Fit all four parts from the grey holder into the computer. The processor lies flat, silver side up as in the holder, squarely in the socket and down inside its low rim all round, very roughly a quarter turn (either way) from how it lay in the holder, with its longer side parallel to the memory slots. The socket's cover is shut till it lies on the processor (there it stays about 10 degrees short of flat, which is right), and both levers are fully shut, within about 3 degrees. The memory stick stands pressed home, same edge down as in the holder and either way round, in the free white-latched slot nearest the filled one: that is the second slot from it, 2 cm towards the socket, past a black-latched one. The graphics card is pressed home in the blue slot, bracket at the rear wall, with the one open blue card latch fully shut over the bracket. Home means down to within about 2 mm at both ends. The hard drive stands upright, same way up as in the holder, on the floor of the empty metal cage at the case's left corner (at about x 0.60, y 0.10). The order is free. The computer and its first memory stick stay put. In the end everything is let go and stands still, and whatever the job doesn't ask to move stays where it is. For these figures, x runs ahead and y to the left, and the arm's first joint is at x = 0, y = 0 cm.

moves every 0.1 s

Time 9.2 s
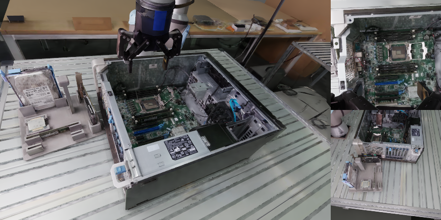C546 R499568346500600508594497535090

R501505501500492500460
R501509502499485499460
R502520504499467499460
R503530506498451498490
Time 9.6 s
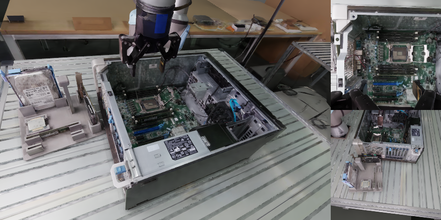C546 R499570346500600508589496546069

R504538508497437498460
R505543510497428497460
R506546510496423497460
R506548511496420497460
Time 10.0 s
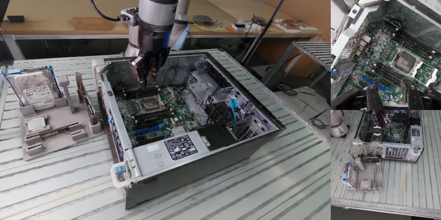C546 R500580349499600505550496586034

R506549511496419497460
R506549511496419497474
R506555510497429497486
R505562508498439498490
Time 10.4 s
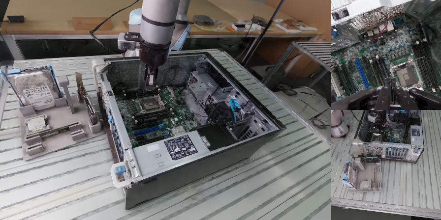C546 R501592351499600501487499599002

R503561506498458499500
R502559504499474499500
R501551502499486500500
R500544501500493500500
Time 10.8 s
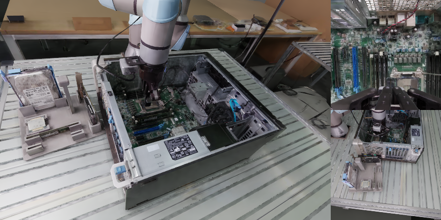C546 R502606352500600500460500592000

R500534501
R500526501
R500517501
R500511500
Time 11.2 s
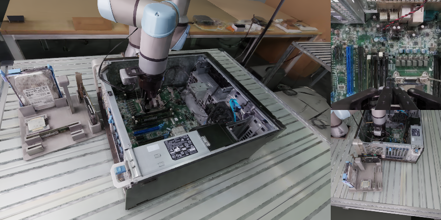C546 R502613352500600500459500591000

R500506500
R500503500
hold
hold
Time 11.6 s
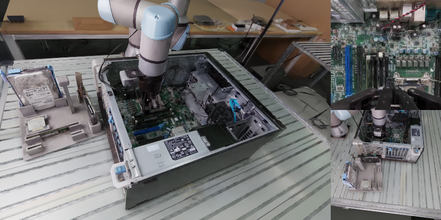C546 R502614352500600500459500591000

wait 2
R500493500
R500487500
R497469500500500500540
R493451499499500500540
R478433499499499500540
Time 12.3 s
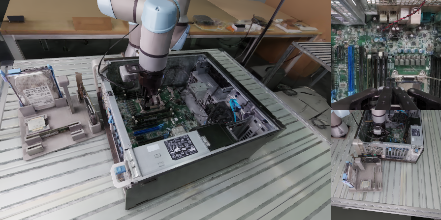C546 R501609353500600501458499591006

R464420499499499500540
R450412500500498500534
R440408500500498500517
R428412501500497500506
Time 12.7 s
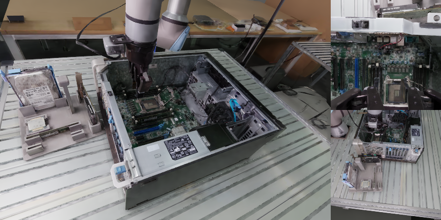C546 R491589352500600500457500590042

R420417501500496500507
R409430502500496500500
R401442502500495500500
R394458502499495500500
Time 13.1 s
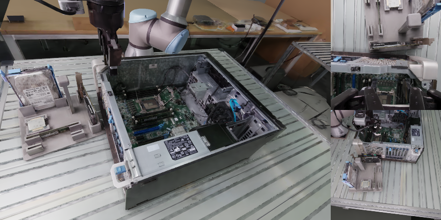C546 R473573351500600501454499589046

R389470502499495500500
R386481502500494499500
R384487502500494499500
R389492502500494499500
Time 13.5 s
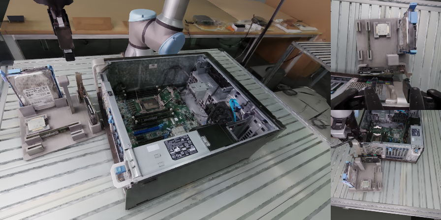C546 R447567351500600500450500587046

R394495502500495500500
R412507502500496500500
R429518502500497500500
R452524502
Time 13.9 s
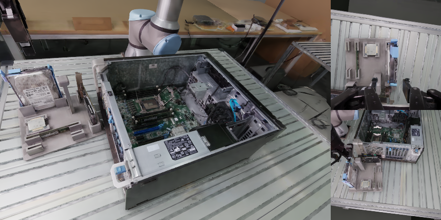C546 R421568351501600500446500584046

R470526501
R483519501
R492514501
R496508501
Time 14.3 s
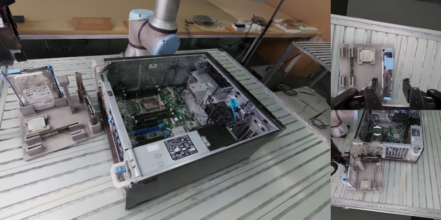C546 R416572351500600500445500584046

R498504501
R498501501
hold
hold
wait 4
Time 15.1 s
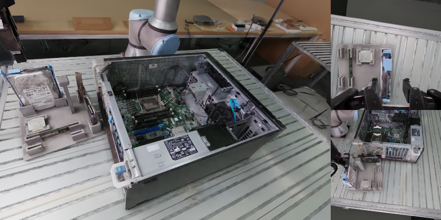C546 R415573351501600500446500584046

R502504499
R503508498
R505520497
R507532496
R506537497
R505539497
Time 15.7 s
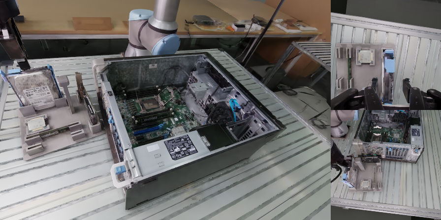C546 R416579350500600500446500584046

R504533498
R503527499
R502519500500500500489
R502512500500500500489
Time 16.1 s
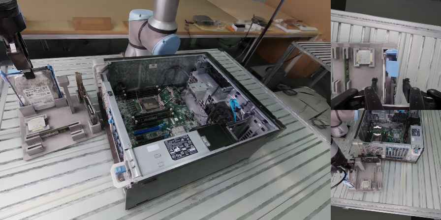C546 R417586350500600500446500584046

R501507500500500500489
R501504500
R501503500500500500461
R501502500500500500464
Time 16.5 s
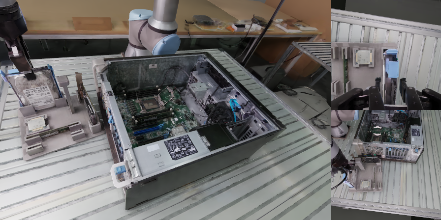C546 R417587350500600500446500584036

R501501500500500500464
R501500500500500500464
R500500500500500500476
R500500500500500500476
R500493500500500500476
R500487500
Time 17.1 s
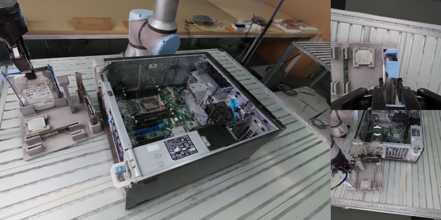C546 R417587350500600500446500584024

R501476500
R500465499
R499455499
R499450499
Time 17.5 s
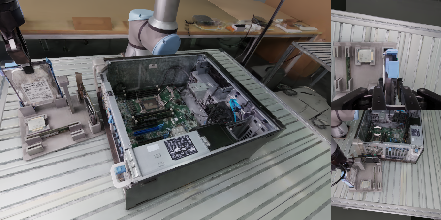C546 R417581350501600501446500584024

R499452499
R499456500
R499468500
R499478500
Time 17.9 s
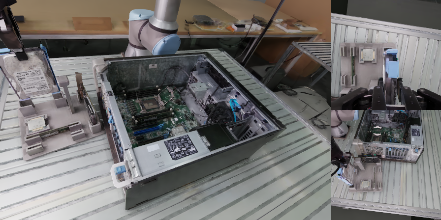C546 R417571350501600501446500584024

R499487500
R499492500
R499494500
R499496500
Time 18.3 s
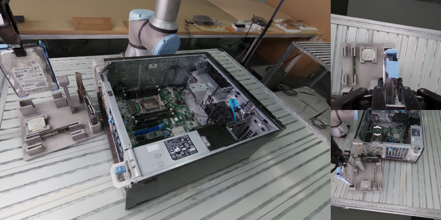C546 R417569350501600501446500584024

R499497500
hold
hold
hold
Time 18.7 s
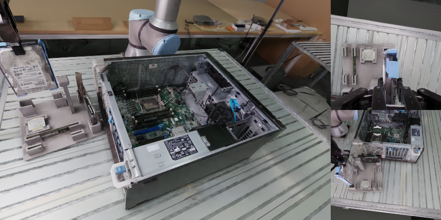C546 R417568350500600500446500584024

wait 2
R500495500
R500489500
R500470500
R500452500
R502434500499501501490
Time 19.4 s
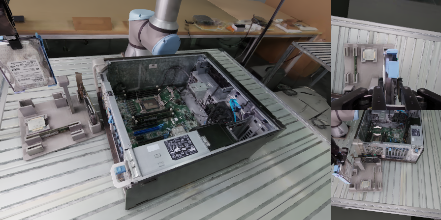C546 R417563350500600500446500584024

R504421499
R517425497499502502490
R530433495
R554452490499502502490
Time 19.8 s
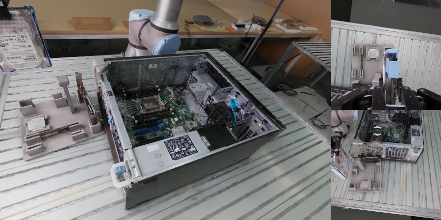C546 R420545349499600499447500585024

R574468486499503502490
R590481483499503502490
R601489481499503502490
R608494480499503502490
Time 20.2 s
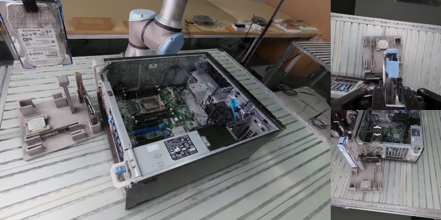C546 R440539345497600498449500586024

R611496480499503502490
R613497480499502502490
R613497480500502502490
R613498480500502502490
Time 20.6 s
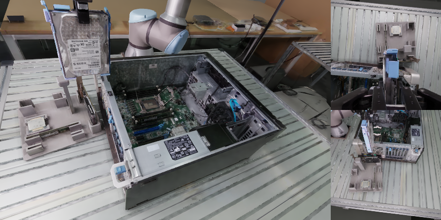C546 R466538341496600498450500587024

R613498480499503502490
R613497480499503502490
R613497479499503502490
R613497479499503502490
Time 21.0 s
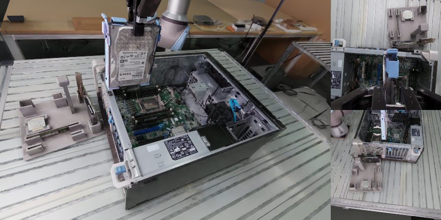C546 R490537337494600497452500588024

R613497479499503502490
R614497479499503502490
R614497479499502502490
R614498479499502502490
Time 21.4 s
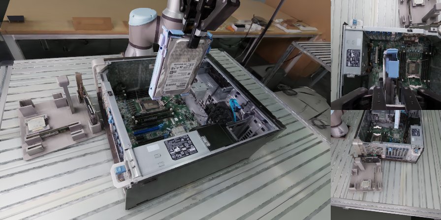C546 R520536331492600496455500589024

R614498479499502502490
R614498479499503502490
R614498479499503502490
R609500481499503502490
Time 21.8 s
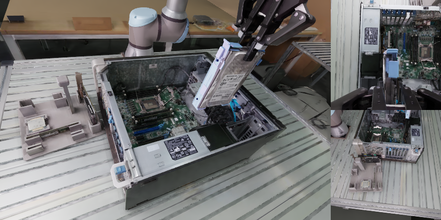C546 R547536326491599495456500590024

R603502482499502502490
R584512486
R567523489
R545527493500501501490
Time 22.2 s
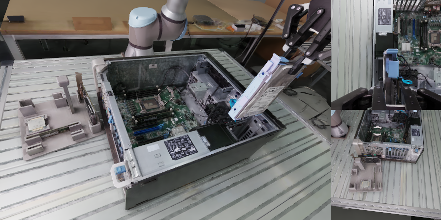C546 R569538323489599495458500591024

R528529495
R516522497
R508515499
R504510500
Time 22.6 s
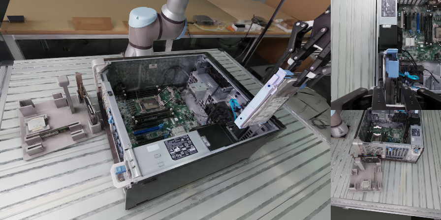C546 R574542322489599495458500591024

R502506500
R501504500
R501503500
R501502500
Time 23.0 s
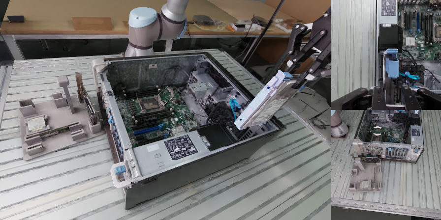C546 R574544322489599495458500591024

hold
hold
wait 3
R501504501
R503508502
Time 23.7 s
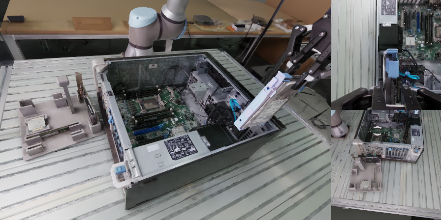C546 R574544322489599495458500591024

R506514503
R508519504
R505521503
R502521501501500498490
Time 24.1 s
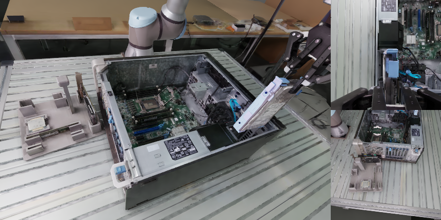C546 R576548323489599495458500591024

R497520499502500496490
R494519498502500494490
R491519497503500493490
R491518497503500493490
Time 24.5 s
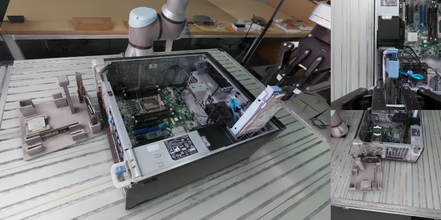C546 R575553322493600497458500591024

R491521497502500493490
R492525497502501494490
R493531497502501495490
R495537498501500496490
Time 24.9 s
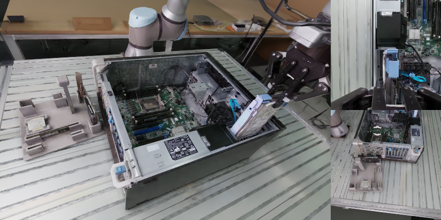C546 R573558322497600499459500591024

R496545499
R497553499
R498557500
R498559500
